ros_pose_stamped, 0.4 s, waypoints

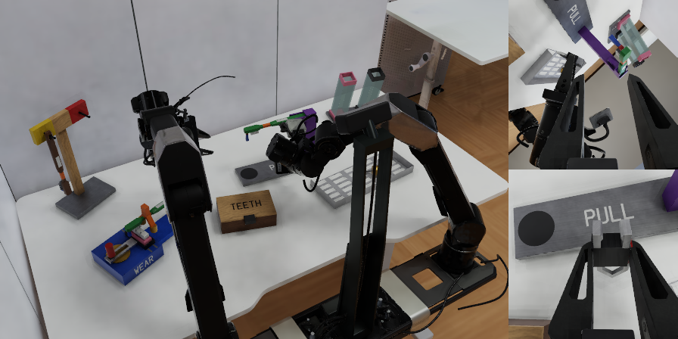R 359 -51 88, 80 -19 -57, -27 -96 -6, 28. L 401 151 187, 30 -75 -59, 73 -23 65, 35. Camera -504 504 922, 68 -36 -65, -48 -88 -1
right_pose: {position: {x: 0.3588, y: -0.0510, z: 0.0884}, orientation: {x: 0.875, y: -0.135, z: 0.463, w: 0.039}}
right_gripper: {position: 0.0276}
left_pose: {position: {x: 0.4011, y: 0.1506, z: 0.1874}, orientation: {x: 0.782, y: 0.432, z: -0.057, w: 0.447}}
left_gripper: {position: 0.0353}

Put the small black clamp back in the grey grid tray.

right_pose: {position: {x: 0.3305, y: -0.0879, z: 0.0838}, orientation: {x: 0.921, y: -0.205, z: 0.332, w: 0.021}}
right_gripper: {position: 0.0159}
left_pose: {position: {x: 0.4013, y: 0.1503, z: 0.1874}, orientation: {x: 0.781, y: 0.431, z: -0.056, w: 0.449}}
left_gripper: {position: 0.0365}
